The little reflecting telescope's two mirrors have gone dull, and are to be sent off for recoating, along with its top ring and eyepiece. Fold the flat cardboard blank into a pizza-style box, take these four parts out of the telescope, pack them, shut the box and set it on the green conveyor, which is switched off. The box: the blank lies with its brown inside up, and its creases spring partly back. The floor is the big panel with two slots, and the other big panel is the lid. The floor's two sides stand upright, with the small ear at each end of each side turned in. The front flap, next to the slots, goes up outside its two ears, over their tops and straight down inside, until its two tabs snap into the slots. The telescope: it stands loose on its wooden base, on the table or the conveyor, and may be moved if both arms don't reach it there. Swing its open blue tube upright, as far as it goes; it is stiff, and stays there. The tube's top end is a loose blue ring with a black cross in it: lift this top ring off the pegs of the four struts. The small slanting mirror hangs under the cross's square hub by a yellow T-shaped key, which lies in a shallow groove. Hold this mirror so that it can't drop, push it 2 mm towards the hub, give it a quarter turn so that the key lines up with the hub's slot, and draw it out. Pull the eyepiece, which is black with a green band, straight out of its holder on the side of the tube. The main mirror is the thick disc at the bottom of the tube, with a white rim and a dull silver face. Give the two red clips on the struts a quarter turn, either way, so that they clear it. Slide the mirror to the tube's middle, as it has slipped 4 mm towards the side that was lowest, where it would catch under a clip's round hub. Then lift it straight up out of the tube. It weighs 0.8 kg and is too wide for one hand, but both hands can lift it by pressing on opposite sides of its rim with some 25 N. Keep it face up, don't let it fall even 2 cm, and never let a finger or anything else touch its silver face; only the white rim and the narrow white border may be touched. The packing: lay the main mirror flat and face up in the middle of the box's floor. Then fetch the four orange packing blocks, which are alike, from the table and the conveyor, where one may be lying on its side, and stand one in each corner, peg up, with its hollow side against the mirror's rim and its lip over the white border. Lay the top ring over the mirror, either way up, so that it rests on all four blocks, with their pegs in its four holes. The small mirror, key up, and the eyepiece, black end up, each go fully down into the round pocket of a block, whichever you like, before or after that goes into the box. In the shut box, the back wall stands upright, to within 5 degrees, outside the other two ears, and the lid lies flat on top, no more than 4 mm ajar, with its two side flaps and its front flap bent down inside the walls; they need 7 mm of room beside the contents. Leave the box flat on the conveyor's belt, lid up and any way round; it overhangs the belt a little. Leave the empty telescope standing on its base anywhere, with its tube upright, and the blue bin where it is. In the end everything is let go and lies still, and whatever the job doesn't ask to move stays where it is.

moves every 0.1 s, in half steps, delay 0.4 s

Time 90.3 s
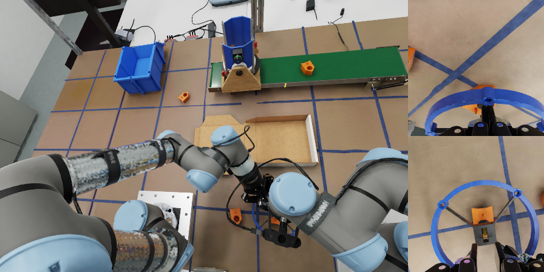C562 R521685268500600500403500525022 L514698276535581453579501561003

L502490504
L502490504
L502490502
L502490502
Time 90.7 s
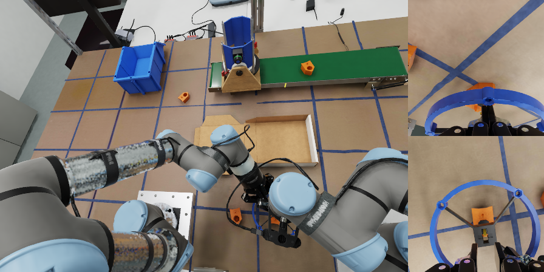C562 R521685268500600500403500525022 L514697276535581453579501561003

L502492502
L502494502
L502494502
L502496502
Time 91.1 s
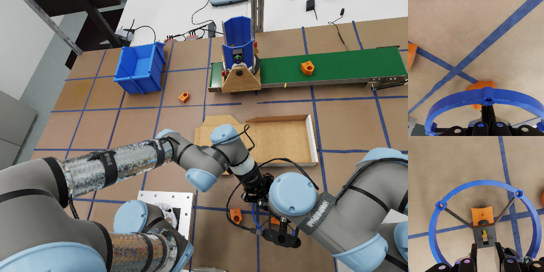C562 R521685268500600500403500525022 L514696276535581453579501561003

L502496502
hold
hold
hold
hold
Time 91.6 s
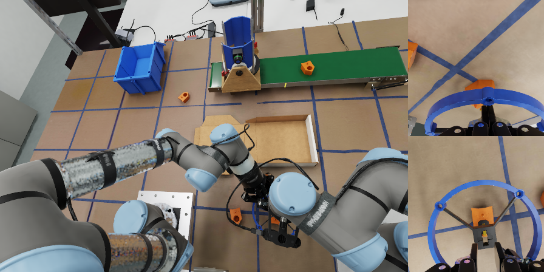C562 R521685268500600500403500525022 L514696277535581454579501561003

hold
R498488506
R494450521500502500500
R489396537500506500500
R488336551500510500500
R497284556500512500500
R510250551500514500500
R513300535500512500500
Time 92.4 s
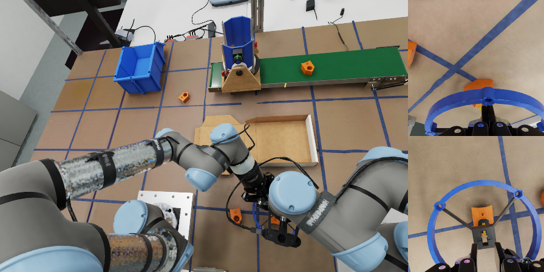C562 R520682269500600500403500526022 L514695277535581454579500561003

R524302522500510500500
R529322510500510500500
R528352504500508500500
R522394500
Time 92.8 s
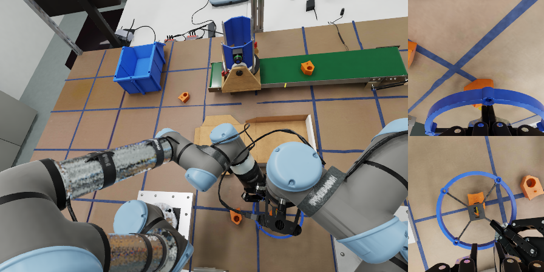C562 R520657276500600500405500531022 L514695277535581454579500561003

R516434499
R508464497
R504480500
R502490500
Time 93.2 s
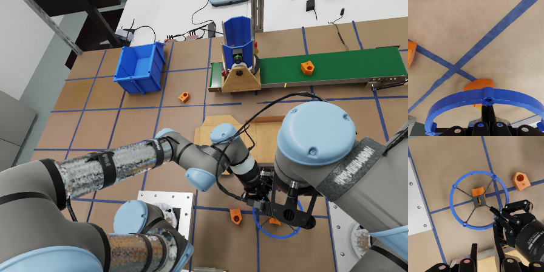C562 R523638277500600500406500534022 L514695277535581454579500561003

R502494500
hold
hold
hold
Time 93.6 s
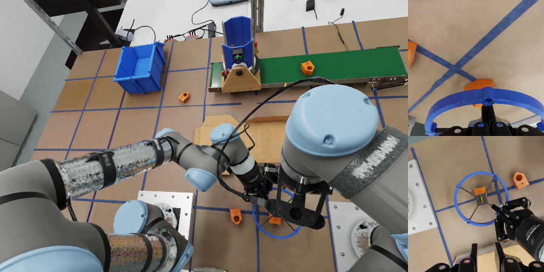C562 R524634277500600500406500535022 L514695277535581454579500561003

hold
hold
R500500522500508500500
R505498582500526500500
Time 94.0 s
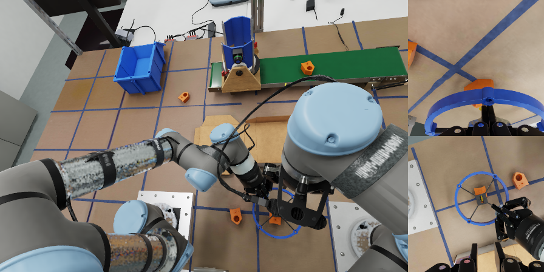C562 R524633277500600500406500535022 L514695277535581454579500561003

R523496663500552500500
R552496743500578500500
R551498711500568500500
R584500738500578500500
R605504730500576500500
R589504679500560500500
R582506648500550500500
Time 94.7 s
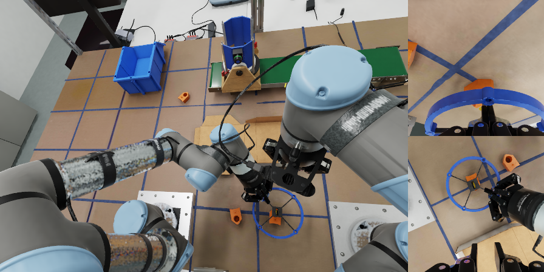C562 R526633293500600500414500551022 L514695277535581454579500561003

R556504594500532500500
R535504555500520500500
R521502530500510500500
R509502515
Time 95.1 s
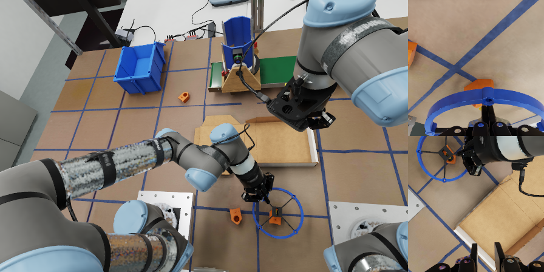C562 R536633319500600500433500574022 L514695277535581454579500561003

R505500508
R502500504
hold
hold
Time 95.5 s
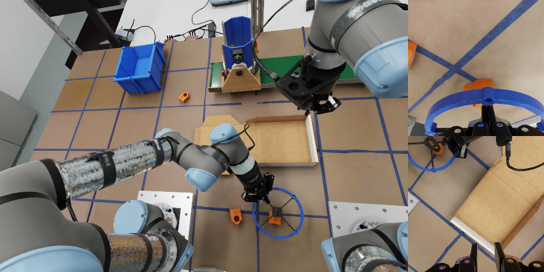C562 R542633328500600500441500581022 L514695277535581454579500561003

hold
hold
L495500518
L485494565502498500497
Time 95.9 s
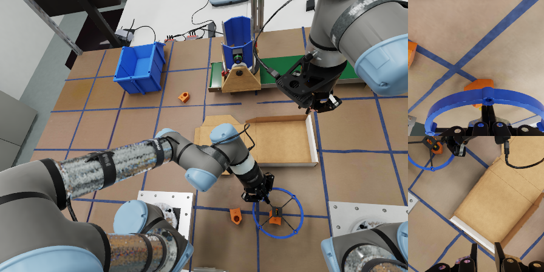C562 R542633329500600500442500581022 L514695277535581454579500561003

L465488633504496502497
L432478702506494503497
L391466756506492503497
L403470711504494504497
L368460722502494504497
L339452716
L365460668
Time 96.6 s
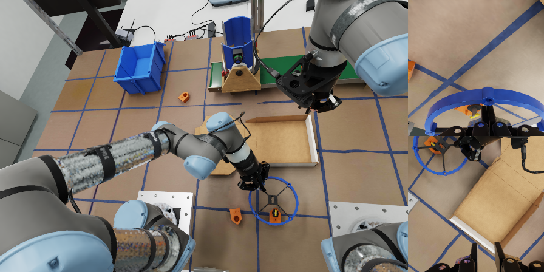C562 R542633329500600500442500581022 L509694294535583456578500562003

L346454659498496498497
L351454635
L370460607
L406470574
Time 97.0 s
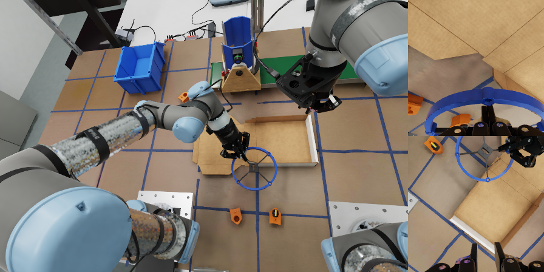C562 R542633329500600500442500581022 L496690318535584458577500564003

L439482543
L468490523
L483496511
L492498505
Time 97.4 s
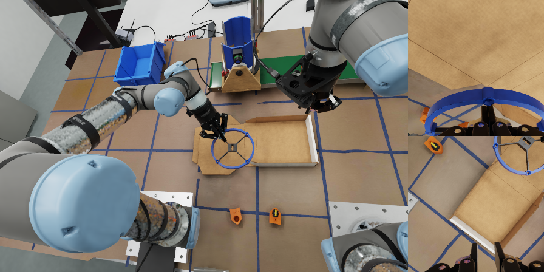C562 R542633329500600500442500581022 L477684336536583457576500565003

L496500502
hold
hold
hold
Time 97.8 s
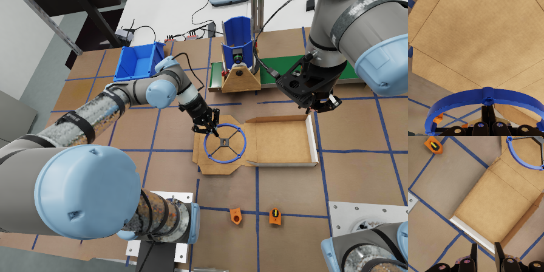C562 R542633329500600500442500581022 L473683338536583457576500565003

hold
L488536525498500498497
L459606568
L443642587496498496497
L450626574
L462592551
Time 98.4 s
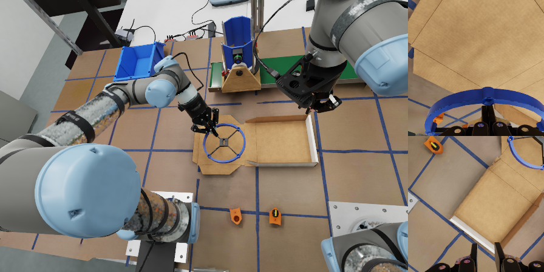C562 R542633329500600500442500581022 L473683339536583457576500565003

L478554528
L489526513
L495512506
L498504504
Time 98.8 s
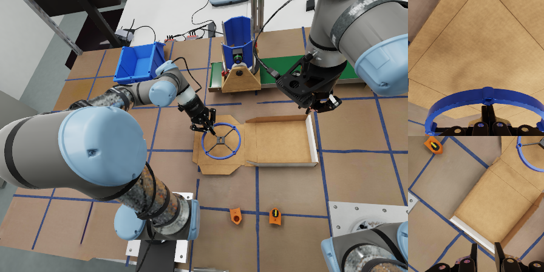C562 R542633329500600500442500581022 L467697348538582456576500565003

hold
hold
hold
hold
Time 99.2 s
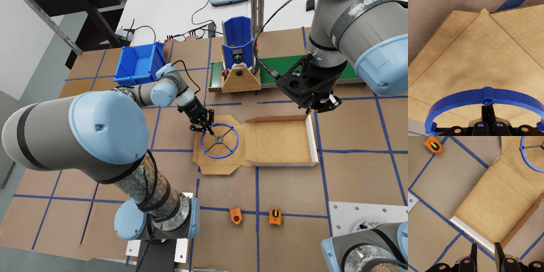C562 R542633329500600500442500581022 L466701350538581456575500566003

hold
L502510498
L502524498
L502534498
L504544498
L504548498
L504550498
L502542498
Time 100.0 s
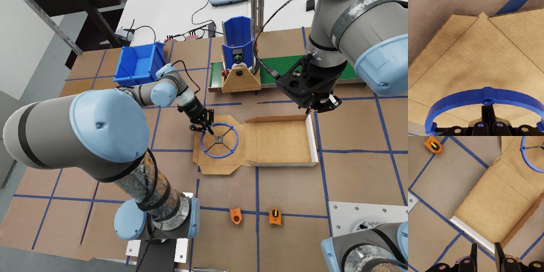C562 R542633329500600500442500581022 L466702350538581456575500566003

L502536498
L502528498
L502520498500502500521
L502512498500502500521
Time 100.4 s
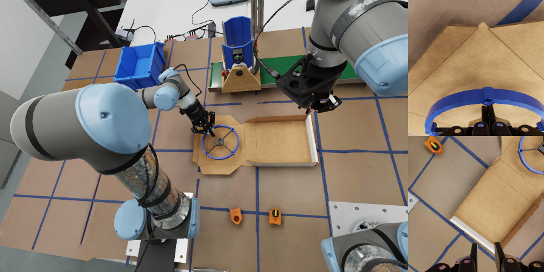C562 R542633329500600500442500581022 L466708350538581456575500566003

L502508498500502500521
L500504496500500500521
L500504498500500500515
hold
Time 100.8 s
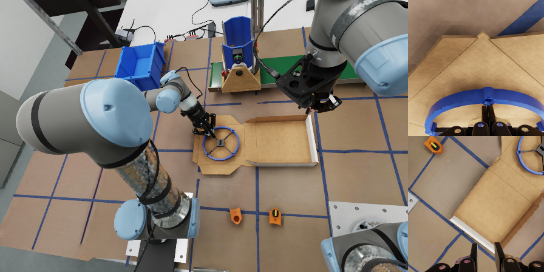C562 R542633329500600500442500581022 L466710350538581456575500566003

hold
hold
hold
hold
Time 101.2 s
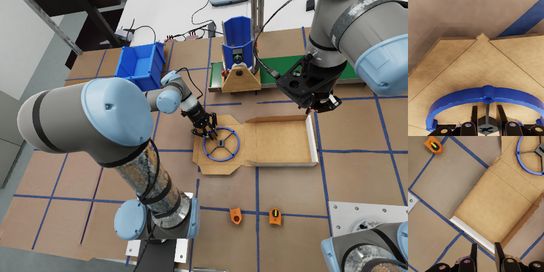C562 R542633329500600500442500581022 L466711350538581456576500565024

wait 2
L498488502
L496476504
L493464509
L491456513
L491452513
L491450513
L491450513
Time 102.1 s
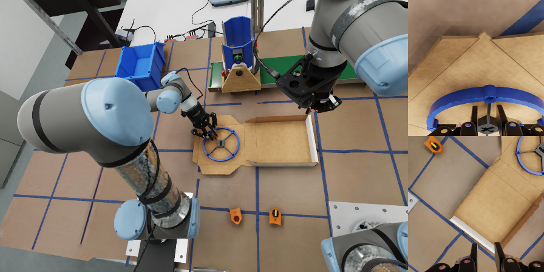C562 R542633329500600500442500581022 L466710350538581456576500565024

L491458511
L495470508
L497480506
L498488504
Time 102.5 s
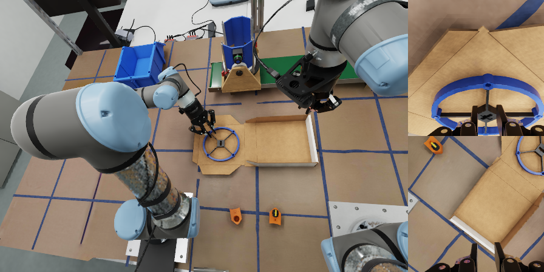C562 R542633329500600500442500581022 L465705351538581456576500565024

L498492502
L498494502
L498496502
hold
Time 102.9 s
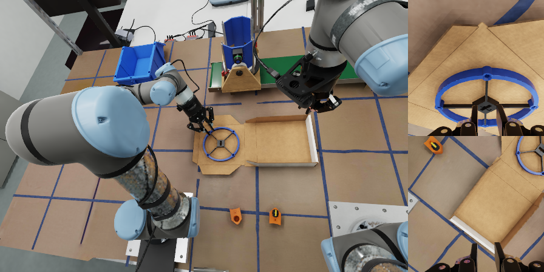C562 R542633329500600500442500581022 L464701352538581456576500565024

hold
hold
hold
hold
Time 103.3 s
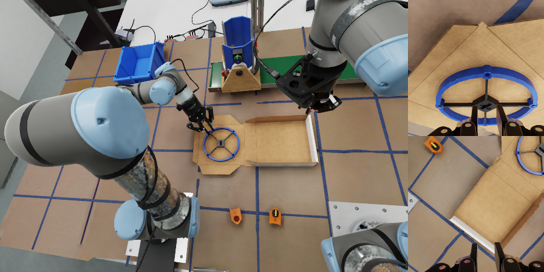C562 R542633329500600500442500581022 L464701352538581456576500565024

hold
L500502502502502502500
L501502510510508503500
L502500524523518508500
L505498542537530513500
L507490562552540518500
L513476583566550523500
L523456606581558528500
L534428626593562531500
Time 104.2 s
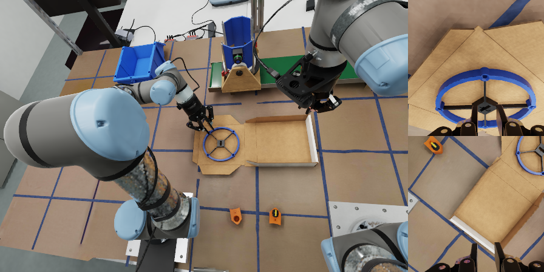C562 R542633329500600500442500581022 L464701353535584458578499563024

L549392638603564534500
L566354643611564533500
L584312640617562535500
L597272625621558532500
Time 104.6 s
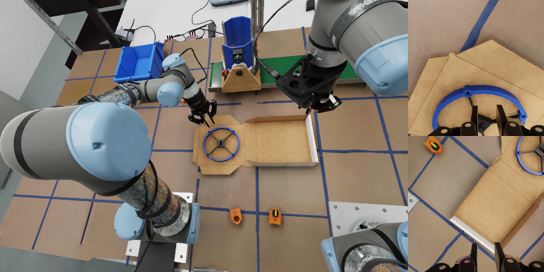C562 R542633329500600500442500581022 L465698364518596480590491542024

L579314588594542524500
L584288567594536520500
L584266545594530516500
L586234523599526514500
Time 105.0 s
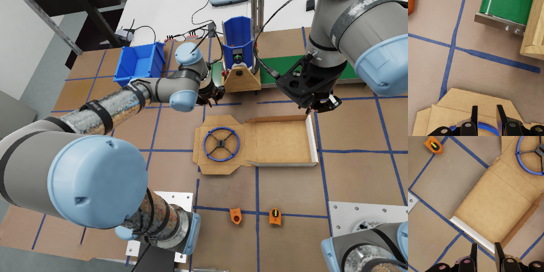C562 R542633329500600500442500581022 L473680382504597523599493511024

L567284509579520510500
L563274487579516506500
L554272468576512502500
L546266450576508500500
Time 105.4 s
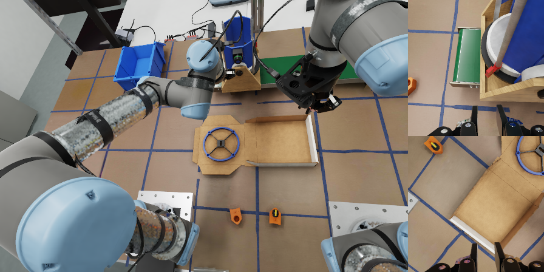C562 R542633329500600500442500581022 L483654391503580560600501494024

L537272439572506496500
L525296432564502493500
L515332437551500492500
L508378449538500493500
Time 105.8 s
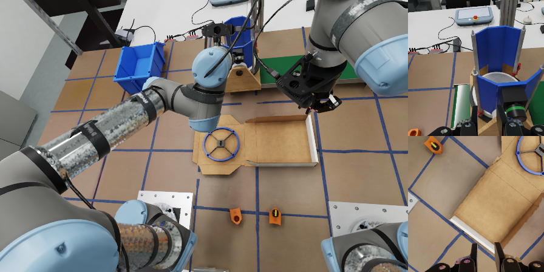C562 R542633329500600500442500581022 L491626390506556583599506489024

L503422464524500496500
L502456478514500497500
L501478488506500500500
L502490494
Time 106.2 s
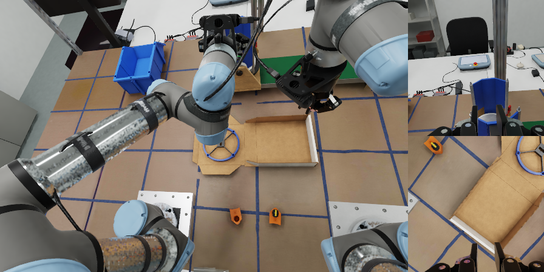C562 R542633329500600500442500581022 L494604383508535593599506489024

L502496496
L502498498
hold
hold
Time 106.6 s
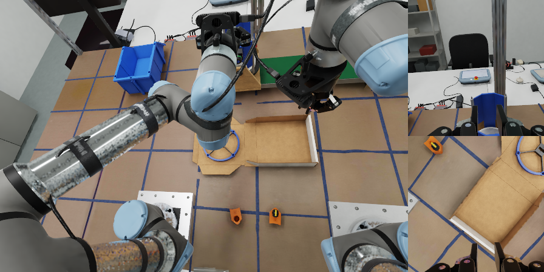C562 R542633329500600500442500581022 L494597380508527596599506490024

hold
L502506504
L507516509504500500500
L516532519506500498500
L524554528510500497500
L531578536514500497500
L533598539516498495500
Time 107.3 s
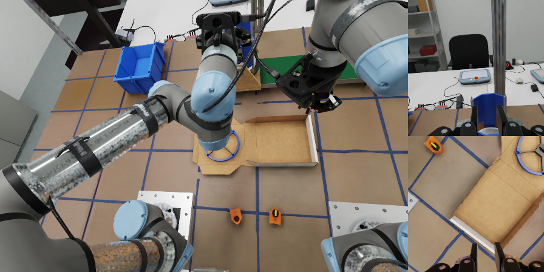C562 R542633329500600500442500581022 L494596379508527596599506490024

L533616539520498494500
L531630534520498494500
L524642524522498494500
L517648513522498494500
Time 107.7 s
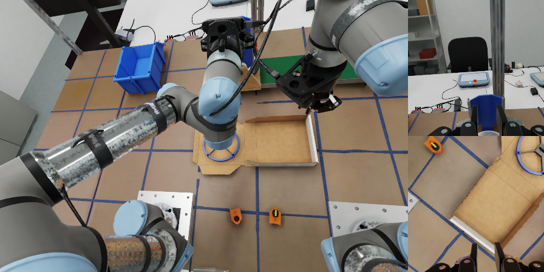C562 R542633329500600500442500581022 L497601382508523597599505490024

L508648501522496494500
L499644490522496494500
L491632483520496494500
L486618477518498495500
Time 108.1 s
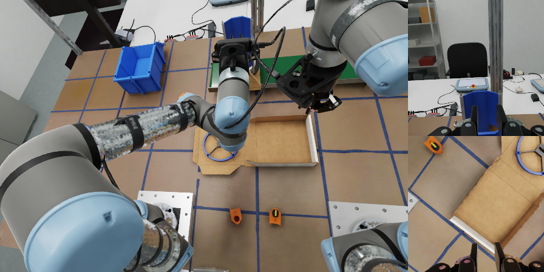C562 R542633329500600500442500581022 L501616387508515599600503491024

L484598477514498495500
L486572481510498497500
L489548487506498498500
L493530491
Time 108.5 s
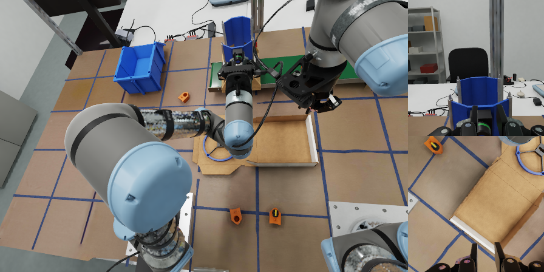C562 R542633329500600500442500581022 L501632387507505600600502493024

L496518494
L498510496
L498506498
L498504500
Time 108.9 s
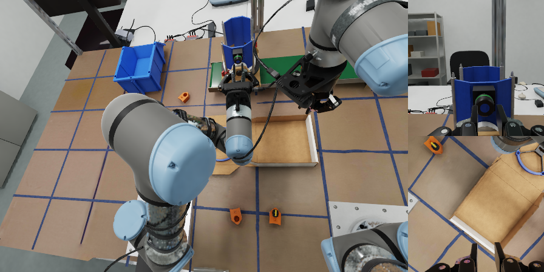C562 R542633329500600500442500581022 L500642384506500600600500494024

L500504500
hold
hold
hold
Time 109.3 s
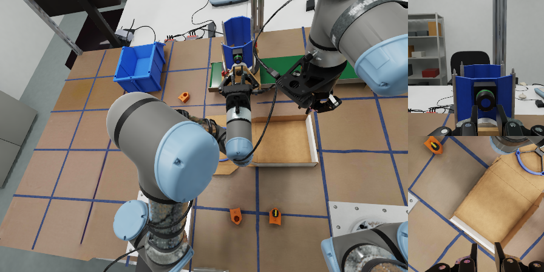C562 R542633329500600500442500581022 L500643384506500600600500494024

hold
hold
hold
L501498512500500500524
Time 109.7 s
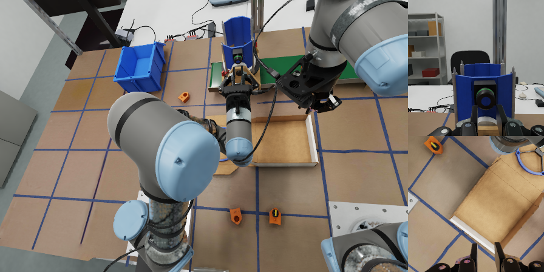C562 R542633329500600500442500581022 L500643384506500600600500494024

L502498524500500500524
L503498536500500500524
L502498544500500500524
L502498548500500500516
L502498548
L502500544
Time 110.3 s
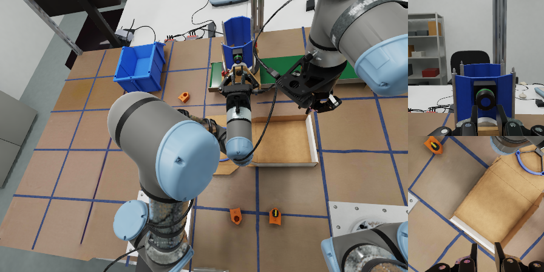C562 R542633329500600500442500581022 L500643385506500600600500494028

L501500536
L500500530
L502500522
L501500514
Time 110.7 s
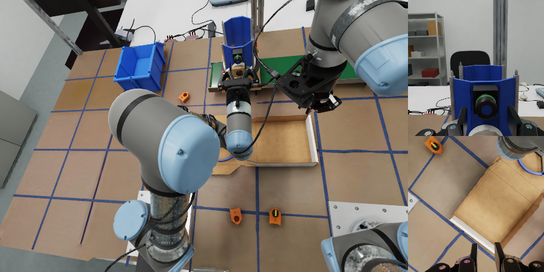C562 R542633329500600500442500581022 L500643391506500600600500494048

L501500508500500500460
L500500504500500500460
L500500504500500500460
hold
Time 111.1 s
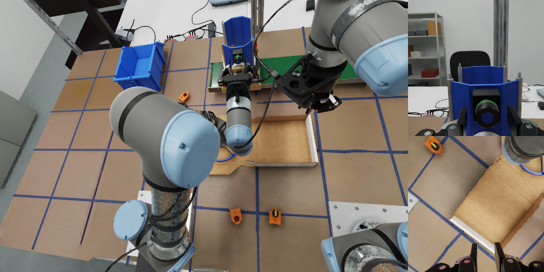C562 R542633329500600500442500581022 L500643394506500600600500494048

L500500502500500500461
L500500502500500500473
L498500500500500500473
L498500500500500500473
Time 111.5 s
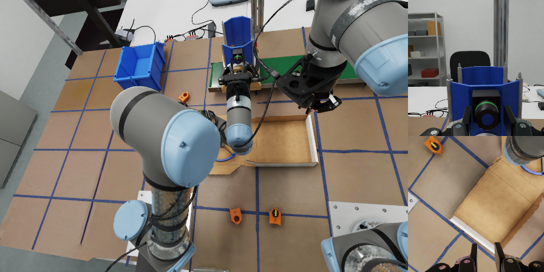C562 R542633329500600500442500581022 L500643394506500600600500494027

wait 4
L499500490
L499500484
L498500478
L500500474
L500500474
L500498474
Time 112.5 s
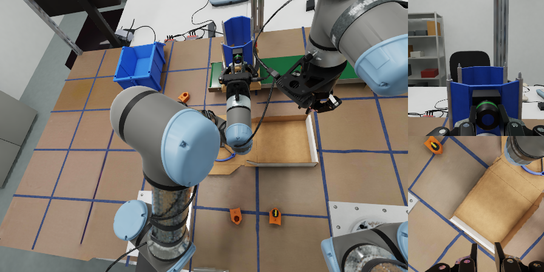C562 R542633329500600500442500581022 L500643394506500600600500494027

L500498476
L500498478
L500498480
L503498482
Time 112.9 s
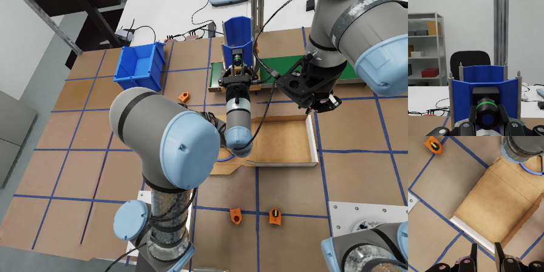C562 R542633329500600500442500581022 L500643392506500600600500494027

L503496484
L503496486
L503496488
L501496488
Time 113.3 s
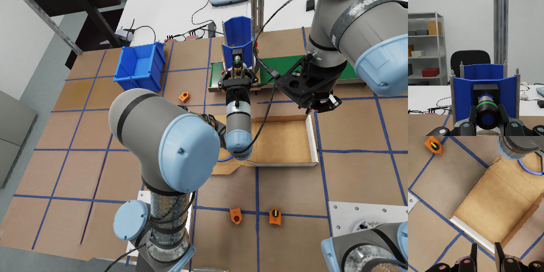C562 R542633329500600500442500581022 L500643389506500600600500494027

L501496488
L501496488
L501496490
L501496490
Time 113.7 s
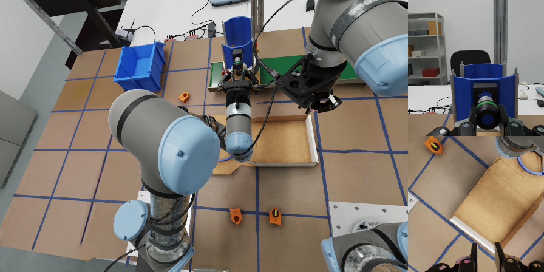C562 R542633329500600500442500581022 L500644388506500600600500494027

L501496490
L503496490
L503496490
L503496490
